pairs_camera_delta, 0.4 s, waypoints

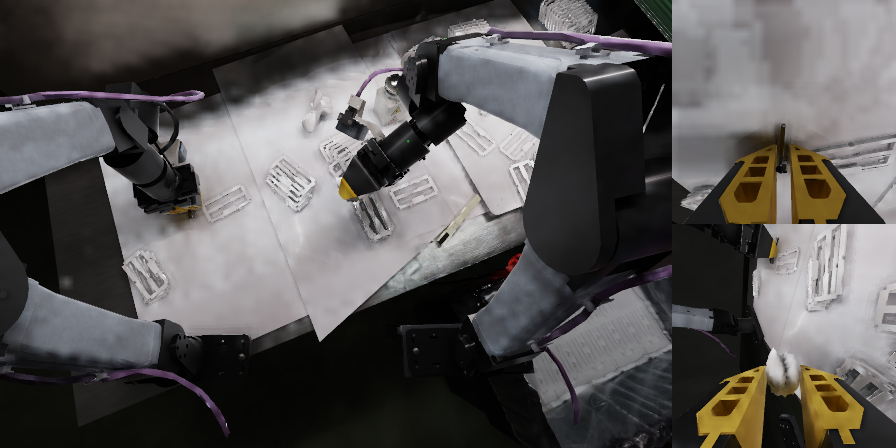R 22 -54 498, -73 55 41, 36 -20 91, 28. L -282 -37 594, 1 33 94, 96 -27 8, 8. Camera 573, 0 -29 -96

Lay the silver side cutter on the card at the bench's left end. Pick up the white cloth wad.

R: position x=+0 y=+0 z=+0 rotation rx=+0.0 ry=-0.1 rz=+0.0 grip=-5 | L: position x=-3 y=-6 z=+0 rotation rx=+1.5 ry=-0.6 rz=-0.3 grip=-4
